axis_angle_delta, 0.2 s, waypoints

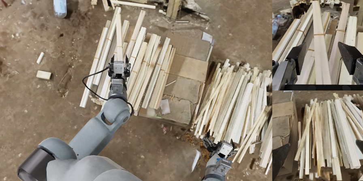R 431 -214 241, 83 12 -55, 15 -99 0, 101. L 466 348 345, 78 51 -36, 54 -84 -3, 51. Camera 125 41 1330, 24 16 -96, 55 -84 0

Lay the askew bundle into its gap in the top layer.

left position: 0.6 0.7 -0.7; rotation: 0.03 0.16 0.99 3.1; gripper: 5.0
